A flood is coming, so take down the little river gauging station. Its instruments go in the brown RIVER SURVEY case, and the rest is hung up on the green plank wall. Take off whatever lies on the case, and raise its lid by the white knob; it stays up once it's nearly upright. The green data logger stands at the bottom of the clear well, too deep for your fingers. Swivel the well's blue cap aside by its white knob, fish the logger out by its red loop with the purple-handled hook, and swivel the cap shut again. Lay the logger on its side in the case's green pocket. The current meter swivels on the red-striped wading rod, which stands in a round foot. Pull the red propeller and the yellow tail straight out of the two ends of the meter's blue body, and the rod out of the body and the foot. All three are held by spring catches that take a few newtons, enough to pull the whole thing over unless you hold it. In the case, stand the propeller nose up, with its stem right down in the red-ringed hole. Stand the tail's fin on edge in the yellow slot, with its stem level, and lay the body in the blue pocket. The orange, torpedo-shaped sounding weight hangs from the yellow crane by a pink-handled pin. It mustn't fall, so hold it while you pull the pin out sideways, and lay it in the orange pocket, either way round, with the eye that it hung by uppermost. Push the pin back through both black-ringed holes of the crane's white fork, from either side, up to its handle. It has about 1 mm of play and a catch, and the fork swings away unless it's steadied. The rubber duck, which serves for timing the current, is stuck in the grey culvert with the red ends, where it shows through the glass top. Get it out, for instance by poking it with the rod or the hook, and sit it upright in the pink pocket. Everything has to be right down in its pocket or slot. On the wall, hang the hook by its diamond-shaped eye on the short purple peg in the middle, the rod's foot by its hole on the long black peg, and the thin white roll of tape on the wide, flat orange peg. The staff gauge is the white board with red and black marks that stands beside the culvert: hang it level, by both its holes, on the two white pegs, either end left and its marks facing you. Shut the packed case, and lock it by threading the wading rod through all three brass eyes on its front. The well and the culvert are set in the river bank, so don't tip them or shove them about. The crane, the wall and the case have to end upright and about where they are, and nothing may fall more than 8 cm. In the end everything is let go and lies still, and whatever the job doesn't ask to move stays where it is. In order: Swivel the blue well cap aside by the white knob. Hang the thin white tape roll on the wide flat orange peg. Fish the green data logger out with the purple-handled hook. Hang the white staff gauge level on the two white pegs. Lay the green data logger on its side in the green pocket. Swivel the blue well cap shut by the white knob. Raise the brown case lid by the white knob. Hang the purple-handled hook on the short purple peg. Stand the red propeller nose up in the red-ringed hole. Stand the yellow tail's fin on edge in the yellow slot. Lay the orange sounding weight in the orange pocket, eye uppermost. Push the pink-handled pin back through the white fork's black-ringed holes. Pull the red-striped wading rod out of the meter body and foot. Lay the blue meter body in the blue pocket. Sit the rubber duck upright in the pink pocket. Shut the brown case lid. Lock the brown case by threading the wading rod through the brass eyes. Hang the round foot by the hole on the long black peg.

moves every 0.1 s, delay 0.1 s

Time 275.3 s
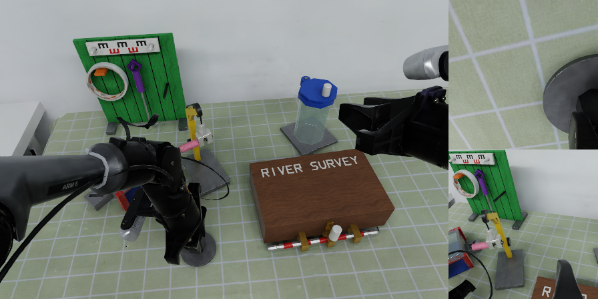C549 R538570329451537579587521544038 L480640317517599496520500598024

L500500500500500500477
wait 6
L500491501
L501482501
L500471503501500500490
L499461506503500499490
L496465515508500498490
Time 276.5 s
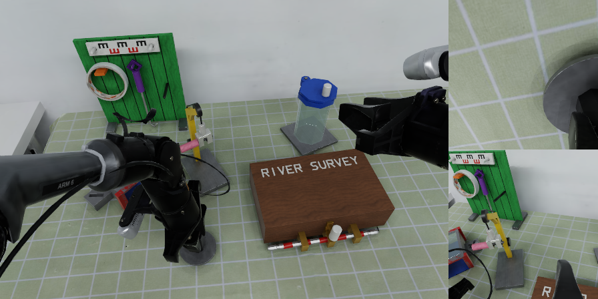C549 R538570329451537579587521544038 L480634317517598496521501598024

L493474522512501496490
L487485532518502496490
L483492539523504496490
L478496543525504497490
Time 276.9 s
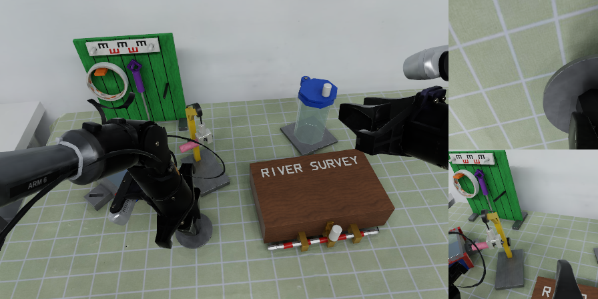C549 R538570329451537579587521544038 L478630323521598506522489597024

L476497544526504499490
L477493545526504500490
L479489546527503501490
L481482547527503502490
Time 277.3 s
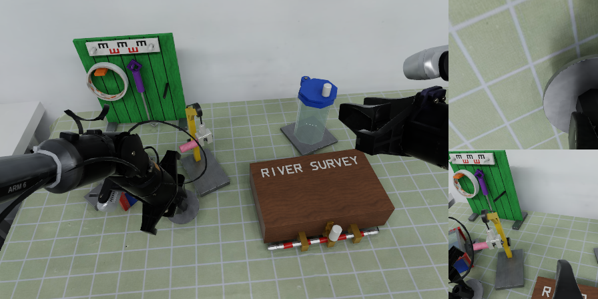C549 R538570329451537579587521544038 L470632335523593529526466590024

L483478548526502502490
L489480536520501501490
L490478535519500501490
L489475536519500502490
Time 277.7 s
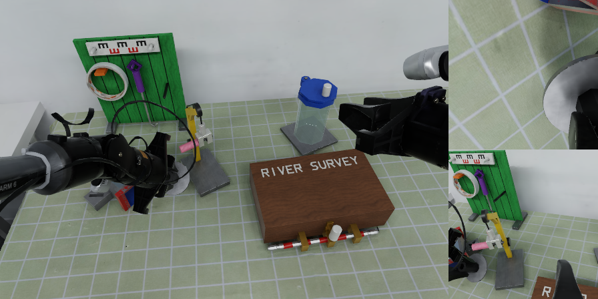C549 R538570329451537579587521544038 L466628348522584550529446579024

L489477532517500502490
L487472537520499503490
L485467543523499504490
L481461547526498506490
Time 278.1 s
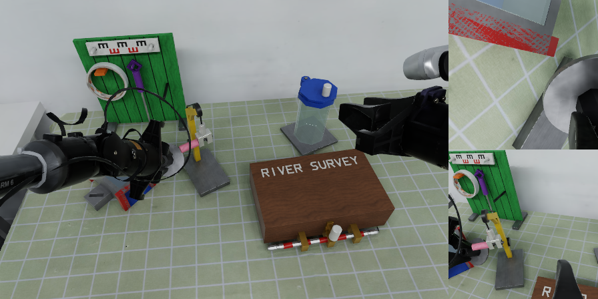C549 R538570329451537579587521544038 L463624356521575562530435569024

L477458547528498508490
L474460542527498510490
L472463538526497511490
L474469532524498513490
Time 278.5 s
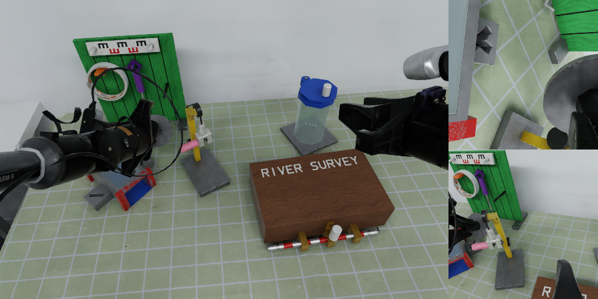C549 R538570329451537579587521544038 L456616369514559579535422552024

L477474528523499516490
L489482521521502518490
L500489515519504519490
L513496510517506518490
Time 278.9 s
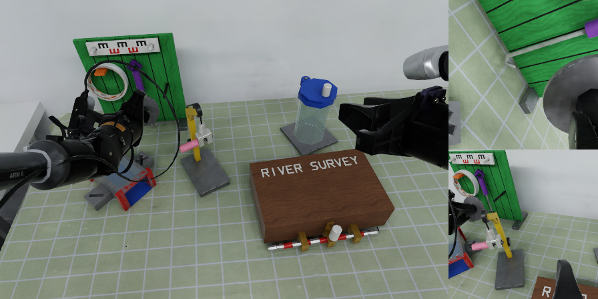C549 R538570329451537579587521544038 L450612377506541591551420532024

L523497507515508517490
L522495505512507513490
L519493506510505510490
L515491507509504507490
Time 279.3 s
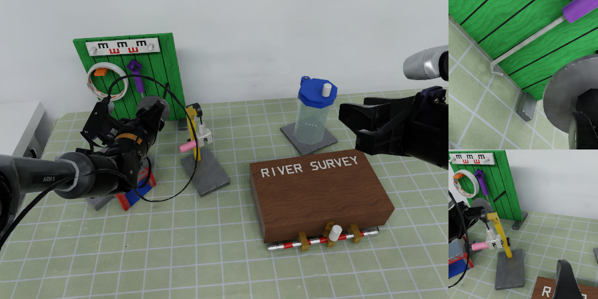C549 R538570329451537579587521544038 L456615378508533594564426521024

L514490507508504506490
L511488507508503504490
L506486510507502502490
L503484513507501501490
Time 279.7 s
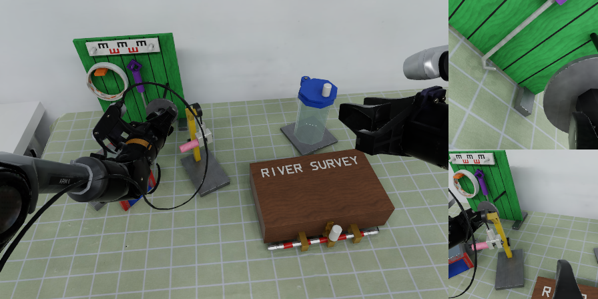C549 R538570329451537579587521544038 L460617379509531595569429516024

L501484512506500500490
L501484511506500500490
L501485511505501501490
L501485512505501501490
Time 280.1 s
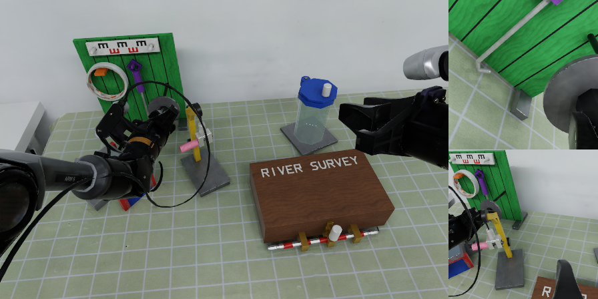C549 R538570329451537579587521544038 L460617380510530595569429515024

L500485512505500500490
L500486509504500500490
L500487507504500500490
L500487506504500500490
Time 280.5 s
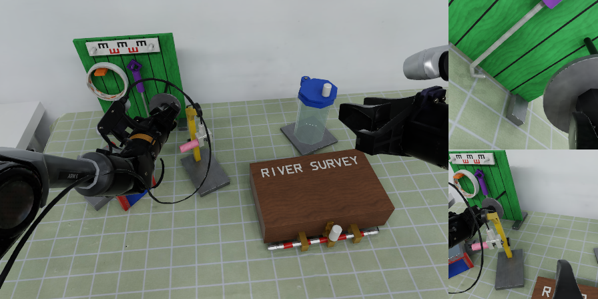C549 R538570329451537579587521544038 L461616382510529595569429514024

L499487506504500500490
L499486506504500500490
L499488505504500500490
L500491503
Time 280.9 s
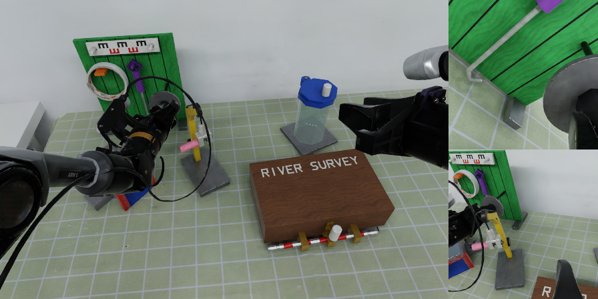C549 R538570329451537579587521544038 L461615383510528596569429514024

L500493501
L500495501
L500496500
L500497500
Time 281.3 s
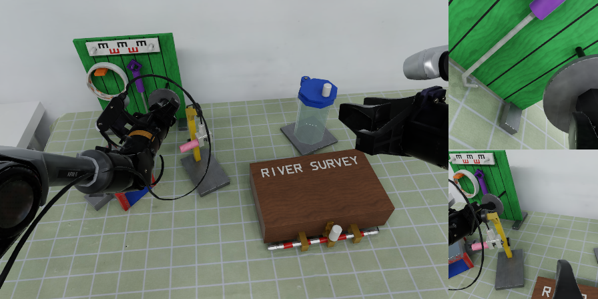C549 R538570329451537579587521544038 L461614384510526596569429512024

L500498500
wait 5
L500499501
L499499501
L499499502499500501490
L499498502
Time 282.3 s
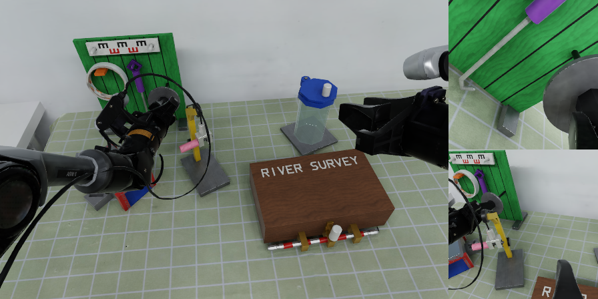C549 R538570329451537579587521544038 L460613384510525596569429512024

L499499503498500501490
L499501502497500501490
L499503502497500501490
L499504502
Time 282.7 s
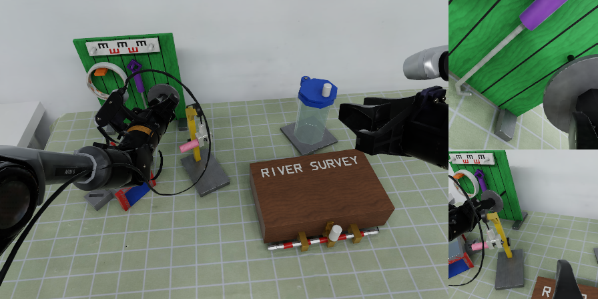C549 R538570329451537579587521544038 L460612385510526596570430511024

L499504502
L499505502
L499505501
L499506500
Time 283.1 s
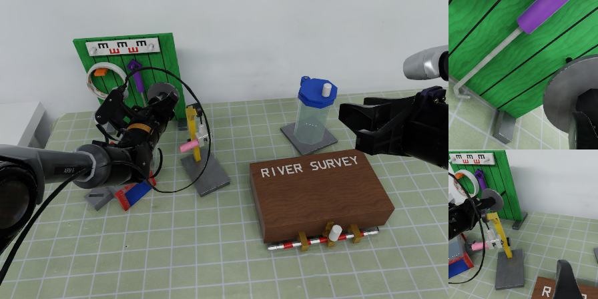C549 R538570329451537579587521544038 L460612385510526596570430511024

L500507500
L500507500
L500506500
L499505500
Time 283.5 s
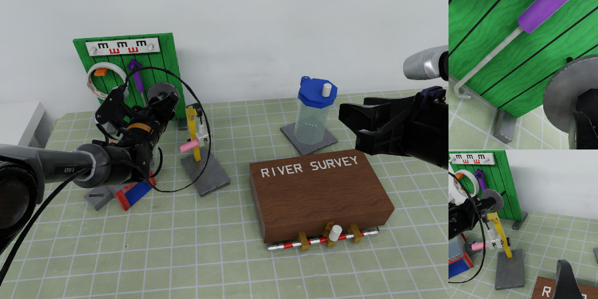C549 R538570329451537579587521544038 L460612385510527596571430512024

L500504500
L500502500
hold
hold
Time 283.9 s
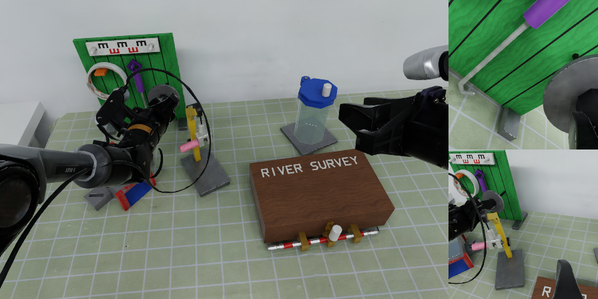C549 R538570329451537579587521544038 L460613385510528596571430513024

hold
L500500501
L500500502
L500500503
L500501503
L500501504
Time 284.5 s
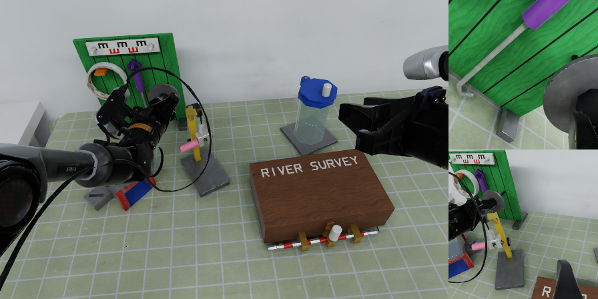C549 R538570329451537579587521544038 L460613386510527596571430513024

L499501504
L499501504
L499500504
L499500503
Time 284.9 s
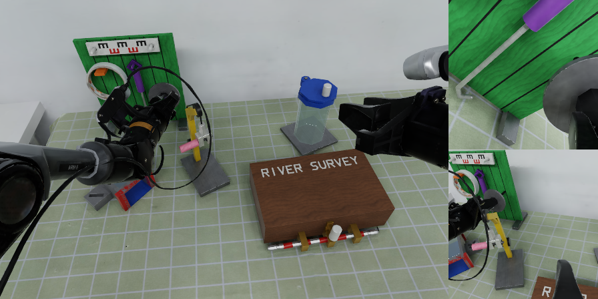C549 R538570329451537579587521544038 L460613387510527596570430513024

hold
hold
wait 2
L500500503
L500500507
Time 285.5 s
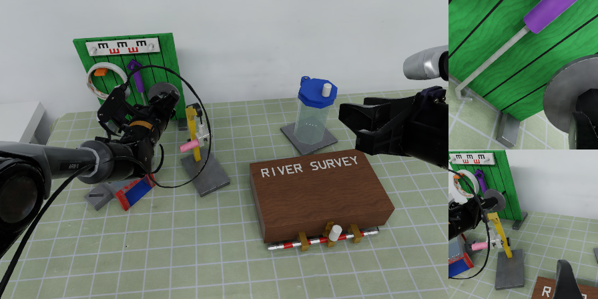C549 R538570329451537579587521544038 L460613388510528596570430513024

L500501511
L500501514
L500501515
L500501515
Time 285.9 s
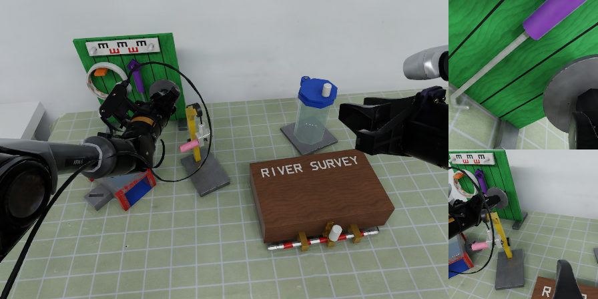C549 R538570329451537579587521544038 L460614392509528596570430513024

L500501515
L500501515
L500501514
L500501512
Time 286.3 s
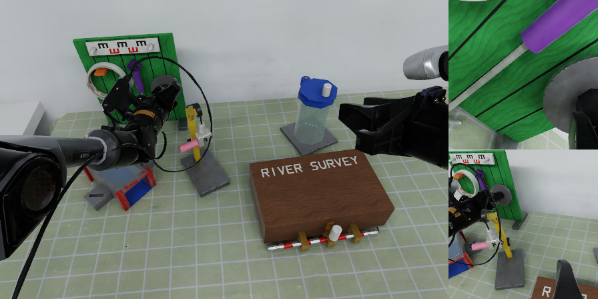C549 R538570329451537579587521544038 L460615397509528596570430513024

L500500507
L500500503
hold
hold
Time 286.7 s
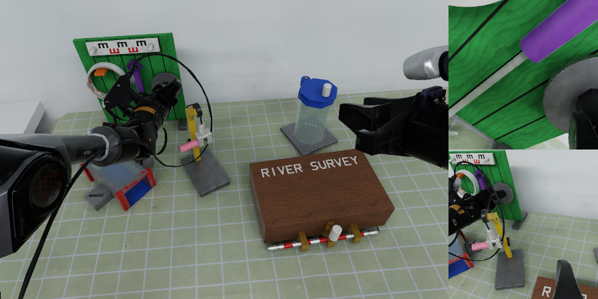C549 R538570329451537579587521544038 L460615399509528596570430513024

L500499500500500501517
L501499500500500501517
L501499500500500500514
hold
hold
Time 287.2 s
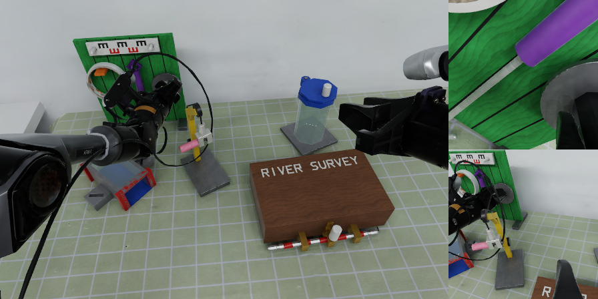C549 R538570329451537579587521544038 L460615399510527596571431513039

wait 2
L501498488
L501495477
L498486465501500500500
L498476459
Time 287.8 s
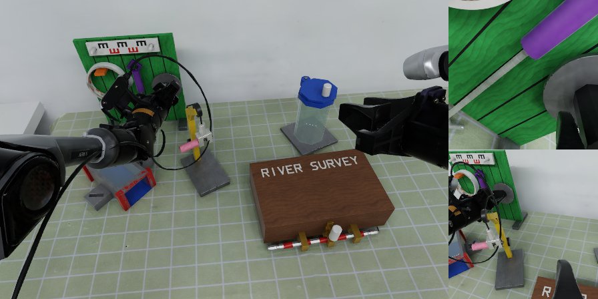C549 R538570329451537579587521544038 L459614395509529595571431514039

L494462458504500499500
L491453460505500498500
L491447461506500497500
L491446461506501497500
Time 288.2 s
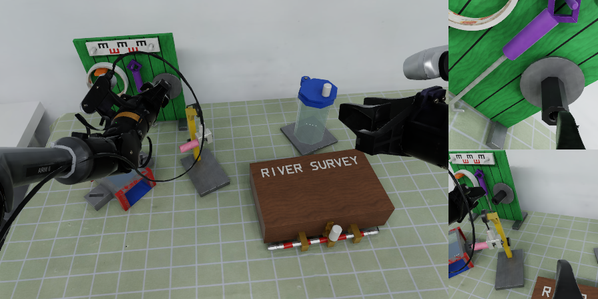C549 R538570329451537579587521544038 L457598381510523597570429510039

L491448460505501498500
L491451459505501498500
L491452459506501498500
L490453458506501498500
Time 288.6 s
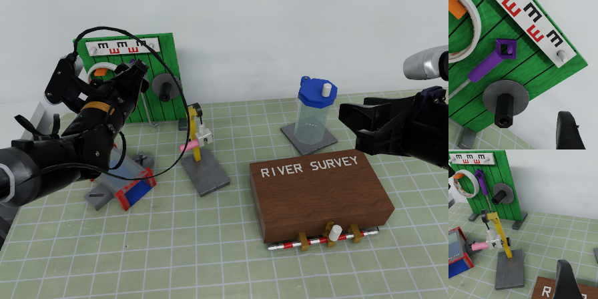C549 R538570329451537579587521544038 L455579368512514598567426503039

L490454458507501498500
L490454458507501498500
L490455458508501498500
L490455457508501498500
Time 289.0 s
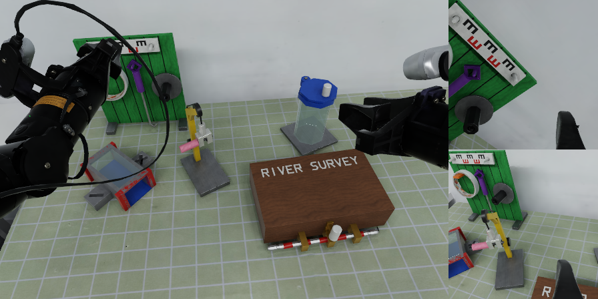C549 R538570329451537579587521544038 L452560355514503599564423494039

L490456457508501498500
L490457457508501498500
L491463462508501498500
L492469467507501499500
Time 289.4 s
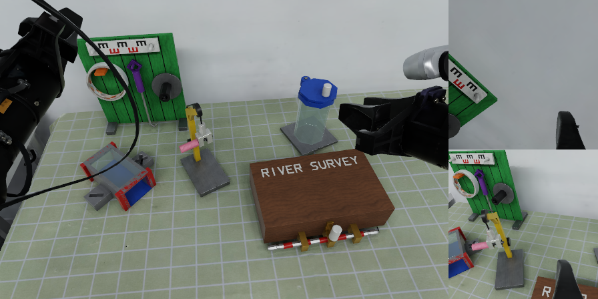C549 R538570329451537579587521544038 L448543341515490598560422484039

L495485480503500499500
L498497491
L500505498
L500506500
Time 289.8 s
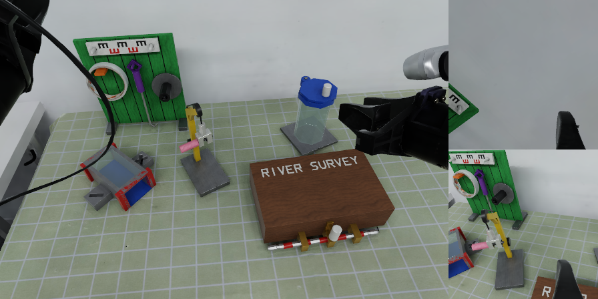C549 R538570329451537579587521544038 L447538336514486598559421481039

L501505500
L501505500
L501505500
L501504500
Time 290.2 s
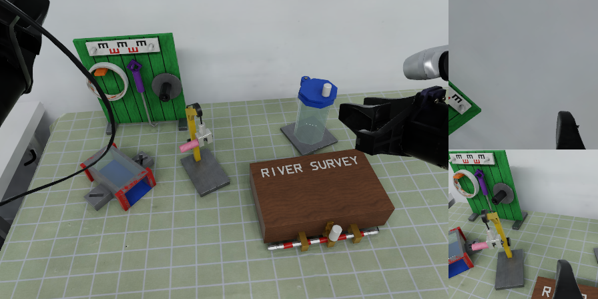C549 R538570329451537579587521544038 L447539336514487598559422481040

L501502500
hold
hold
hold
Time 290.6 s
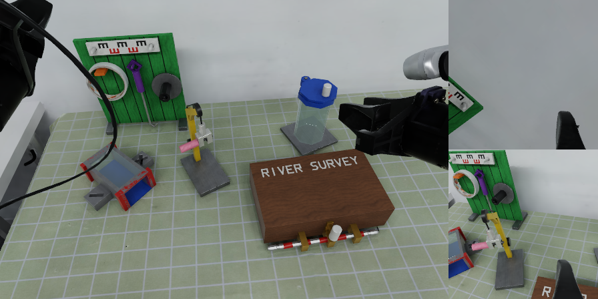C549 R538570329451537579587521544038 L447539336514488598560422482040

hold
hold
hold
hold
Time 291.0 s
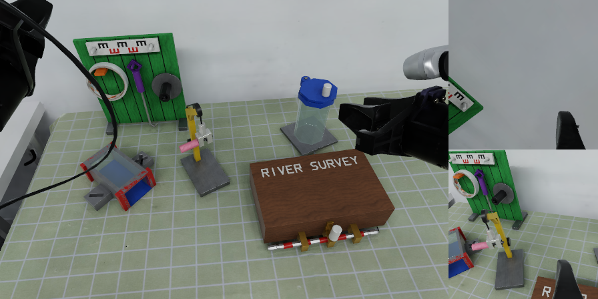C549 R538570329451537579587521544038 L447539336514488598560422482040

hold
hold
hold
hold
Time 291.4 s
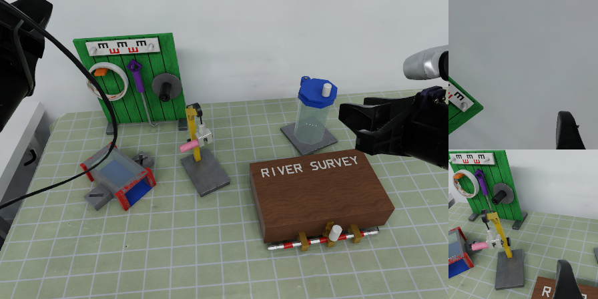C549 R538570329451537579587521544038 L447539336514488598560422482040

hold
hold
hold
hold
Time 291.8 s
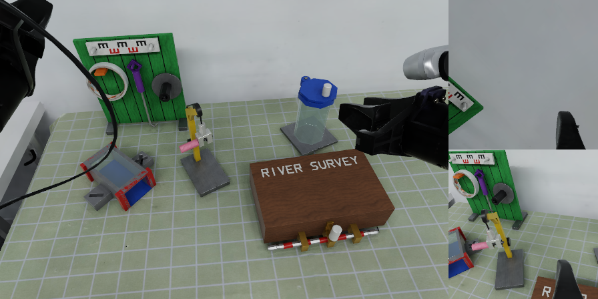C549 R538570329451537579587521544038 L447539336514488598560422482040

done
